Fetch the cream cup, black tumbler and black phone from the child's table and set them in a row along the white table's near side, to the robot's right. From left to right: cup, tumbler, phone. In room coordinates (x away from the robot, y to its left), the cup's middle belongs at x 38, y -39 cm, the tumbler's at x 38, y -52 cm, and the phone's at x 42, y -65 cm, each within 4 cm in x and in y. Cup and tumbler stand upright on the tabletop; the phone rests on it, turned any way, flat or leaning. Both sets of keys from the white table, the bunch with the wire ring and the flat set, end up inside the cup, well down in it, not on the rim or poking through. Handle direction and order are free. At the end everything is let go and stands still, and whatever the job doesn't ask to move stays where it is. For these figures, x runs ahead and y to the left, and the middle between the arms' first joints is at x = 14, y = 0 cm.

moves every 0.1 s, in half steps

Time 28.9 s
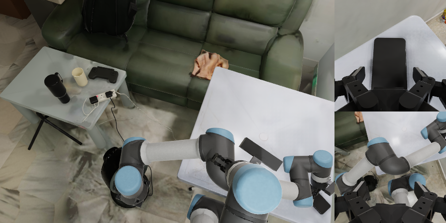C562 R546679297513593535581511442085 L687834308526589462418500442085

L497484501
L497486501
L498488499
L500492500
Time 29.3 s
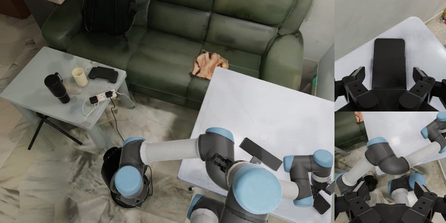C562 R546679297513593535581511442085 L686833308527589462418500442085

hold
hold
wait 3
L499502510
L495500539499494497500
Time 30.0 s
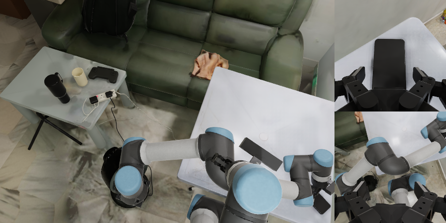C562 R546679297513593535581511442085 L686832309527589462418500442085

L488498583499486497500
L478494636499476496500
L462490694500466494500
L441484750501456492500
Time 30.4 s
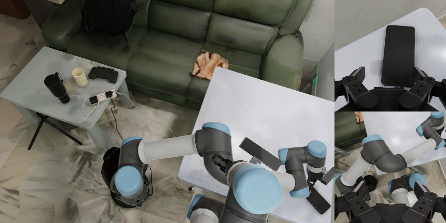C562 R546679297513593535581511442085 L684832323531588464424501436085

L447486708501464492500
L422484742501458492500
L392482776501450490500
L405484725501458492500
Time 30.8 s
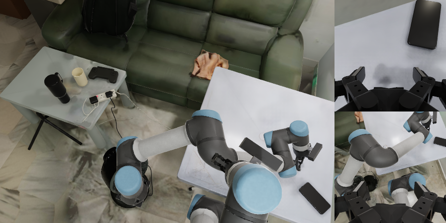C562 R546679297513593535581511442085 L675830352540587471436504423085

L368482763501450490500
L394486694501462492500
L350482736501452490500
L381486679501462492500
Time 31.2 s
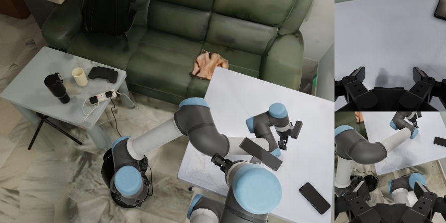C562 R546679297513593535581511442085 L661828380548585479452506413085

L325480723502450488500
L361484670501462492500
L300480710502450488500
L341484659501460492500
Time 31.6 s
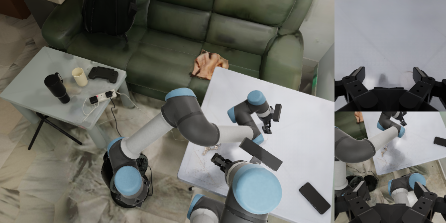C562 R546679297513593535581511442085 L642826404554583489469508405085

L277480691502448488500
L323484644503460491500
L258478668504448489500
L309482624503458491500
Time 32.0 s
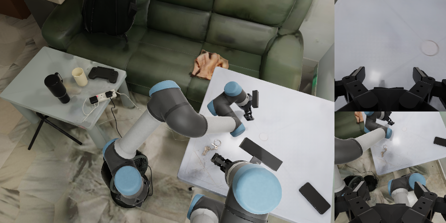C562 R546679297513593535581511442085 L618823424559581501488510401085

L244478640504446489500
L299482602503458491500
L235478611504448489500
L293484578503460491500
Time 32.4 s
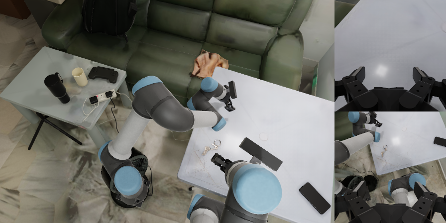C562 R546679297513593535581511442085 L591821439561578514508511401085

L233478579504448489500
L292484555503460491500
L238478549504450489500
L298484532503462491500
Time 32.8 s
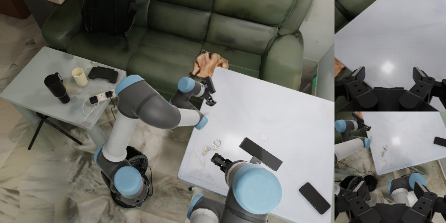C562 R546679297513593535581511442085 L563819447560575526527512404085

L249478523504452489500
L215476505506446487500
L265480499506456489500
L247478480506452487500
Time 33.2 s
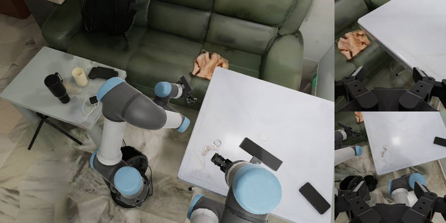C562 R546679297513593535581511442085 L532816449557572540546512412085

L244476462506450487500
L301482465505460491500
L299480451505460491500
L312482445505462491500
